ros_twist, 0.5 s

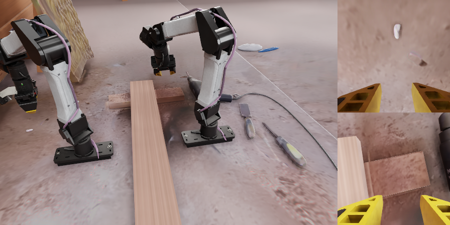R 308 -123 149, 44 -21 -87, -19 -97 13, 39. L 199 426 103, 0 2 -100, 98 20 1, 32. Camera -666 57 632, 80 -16 -58, -20 -98 0

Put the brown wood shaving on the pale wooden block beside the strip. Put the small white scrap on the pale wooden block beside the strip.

right_twist: {linear: {x: 0.094, y: -0.047, z: -0.023}, angular: {x: 0.00, y: -0.10, z: -0.45}}
right_gripper: {position: 0.038}
left_twist: {linear: {x: -0.006, y: 0.048, z: -0.053}, angular: {x: 0.00, y: 0.01, z: -0.01}}
left_gripper: {position: 0.032}
